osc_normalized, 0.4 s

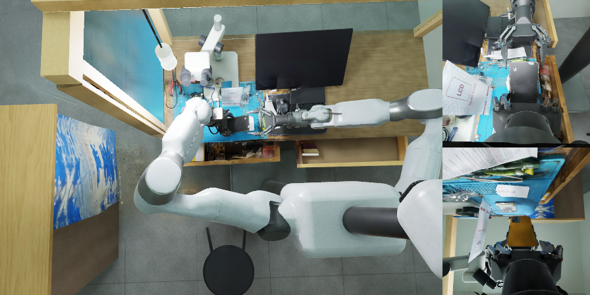R 351 233 132, 0 98 -17, -100 0 0, 89. L 352 294 94, 1 -52 -85, -100 0 -1, 73. Camera 144 357 1164, 10 0 -100, -3 -100 0

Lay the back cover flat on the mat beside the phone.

[0.067, -0.345, -0.004, -0.054, -0.025, 0.008, -0.99, 0.000, 0.000, 0.000, 0.000, 0.000, 0.000, -0.50]
